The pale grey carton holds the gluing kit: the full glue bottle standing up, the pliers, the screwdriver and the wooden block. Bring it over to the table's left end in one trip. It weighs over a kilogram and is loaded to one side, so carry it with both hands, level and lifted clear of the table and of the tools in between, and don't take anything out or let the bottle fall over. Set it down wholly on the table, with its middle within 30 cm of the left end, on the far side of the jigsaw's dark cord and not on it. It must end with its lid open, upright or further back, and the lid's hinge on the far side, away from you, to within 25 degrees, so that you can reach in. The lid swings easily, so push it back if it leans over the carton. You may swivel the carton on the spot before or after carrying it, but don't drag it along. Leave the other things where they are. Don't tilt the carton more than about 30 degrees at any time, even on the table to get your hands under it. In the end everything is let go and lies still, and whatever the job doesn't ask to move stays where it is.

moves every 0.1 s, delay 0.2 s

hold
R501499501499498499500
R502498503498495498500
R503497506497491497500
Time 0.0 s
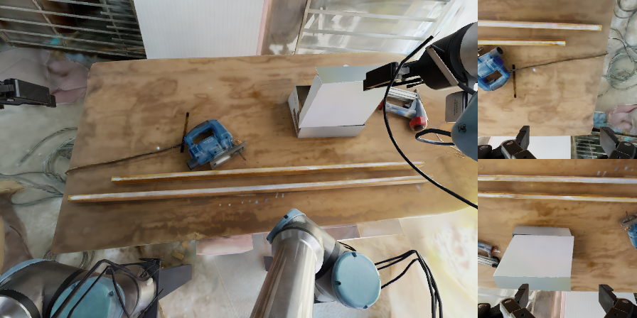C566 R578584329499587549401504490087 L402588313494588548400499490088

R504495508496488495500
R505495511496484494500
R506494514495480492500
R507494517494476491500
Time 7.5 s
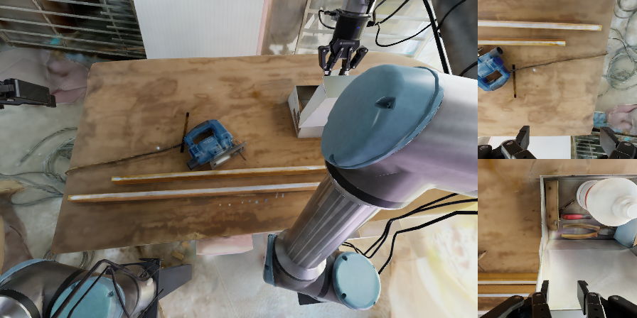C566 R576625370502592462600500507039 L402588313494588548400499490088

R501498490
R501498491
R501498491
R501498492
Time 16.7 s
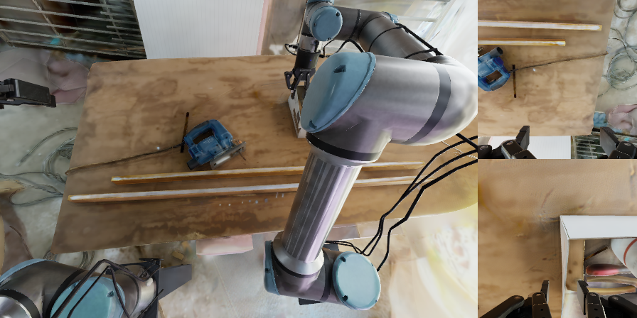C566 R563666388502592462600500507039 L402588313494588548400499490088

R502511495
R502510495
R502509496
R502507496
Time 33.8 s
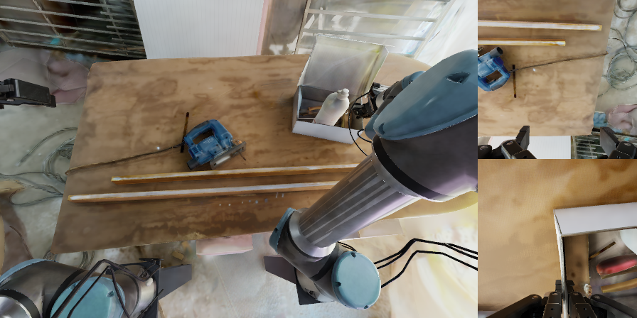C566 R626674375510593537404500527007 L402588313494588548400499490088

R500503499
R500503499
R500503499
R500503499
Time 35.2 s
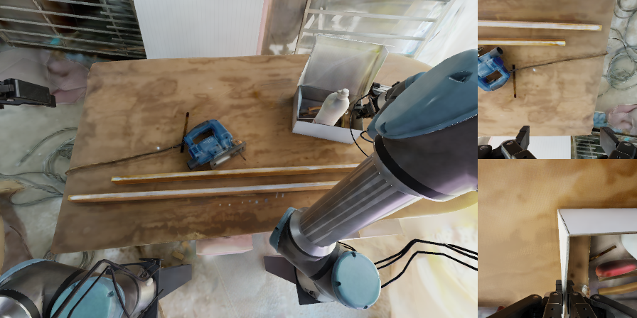C566 R626674375508593537402500521007 L402588313494588548400499490088

R500503499 L562511582500505500500
R500503499 L585520601501506500500
R500503499 L573518582501505500500
R500503499 L592527590501506500500
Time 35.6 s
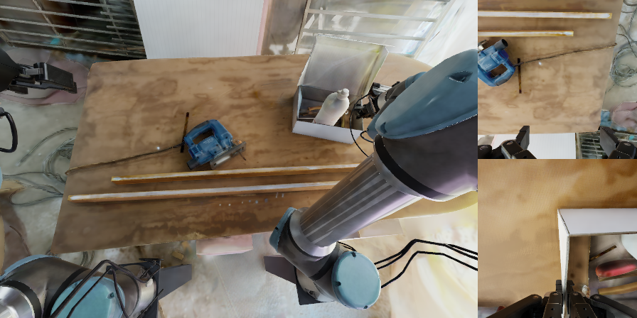C566 R626674375508593537402500521007 L410589326495588548400499493088

R500503499 L613538595501507500500
R500503499 L595533576501506500500
R500503499 L620546581501507500500
R500503499 L592537557501505500500
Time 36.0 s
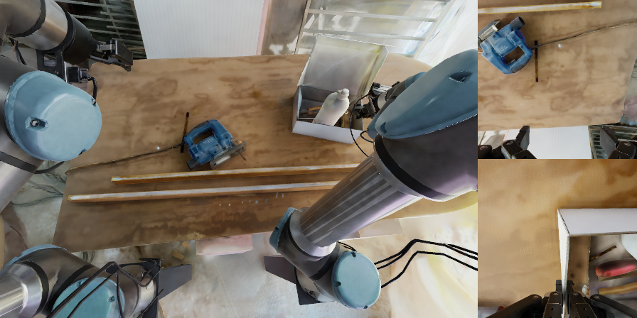C566 R626674375508593537402500521007 L431596348498587548400499498088

R500503499 L618552561501506500500
R500503499 L592541544501504500500
R500503499 L621559547501506499500
R500503499 L594547534501504499500
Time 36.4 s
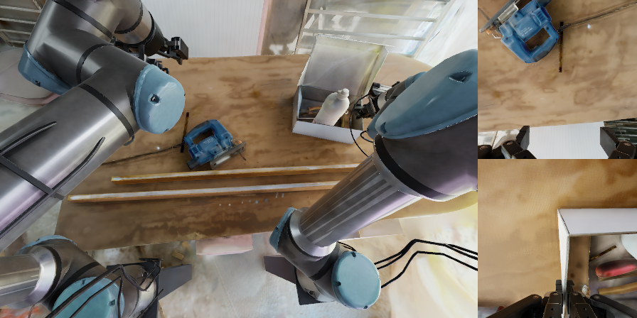C566 R626674375508593537402500521007 L456606365500587549400498503088

R500503499 L622565534502506499500
R500503499 L594551523501504500500
R500503499 L619569520502506500500
R500503499 L591554512501504500500
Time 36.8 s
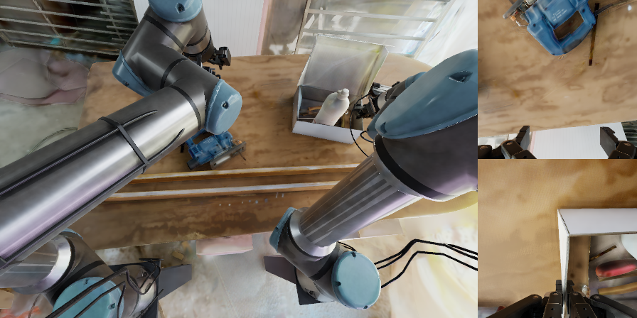C566 R626674375508593537402500521007 L482618375503587550400499507088

R500503499 L612570507502505499500
R500503499 L585555503501504499500
R500503499 L601568497502505499500
R500503499 L607576491502505499500
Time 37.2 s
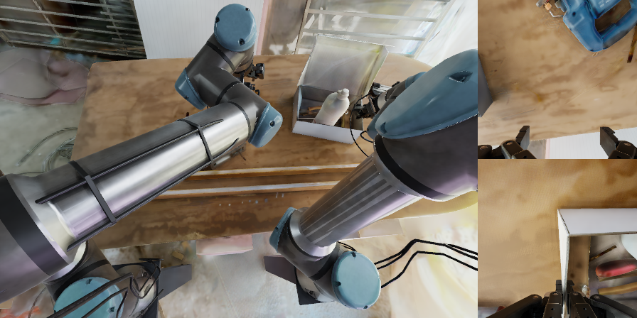C566 R626674375508593537402500521007 L506633379505586551401499511088

R500503499 L586562491501504499500
R500503499 L585564486501504499500
R500503499 L573558485501504499500
R500503499 L559548486501503500500
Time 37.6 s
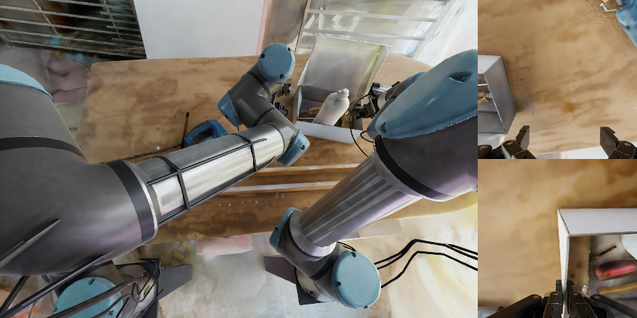C566 R626674375508593537402500521007 L530649378507585552401500515088

R500503499 L541534489
R500503499 L525521493
R500503499 L513511496
R500503499 L507506498
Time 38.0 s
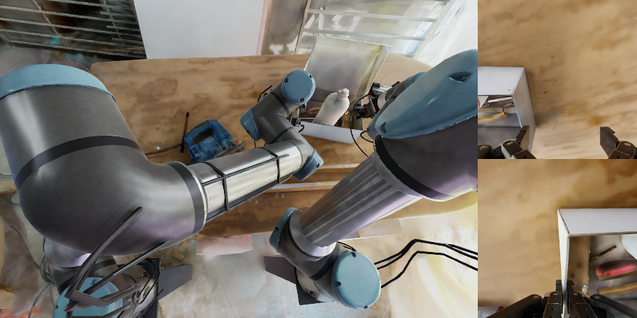C566 R626674375508593537402500521007 L544661375509585552402500518088

R500503499 L504503499
R500503499 L502501500
R500503499
R500503499
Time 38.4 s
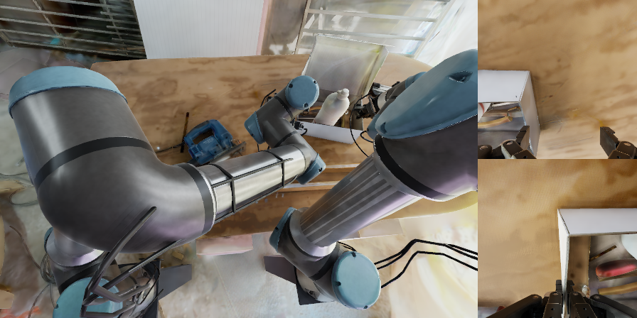C566 R626674375508593537402500521007 L547663374509585552402499518088

R500503499
R500503499
R500503499
R500503499
R500503499
R500503499
R500503499
R500503499
R500503499 L506500501500500500460
R500503499 L512502502500500500460
R500503499 L517503503500500500460
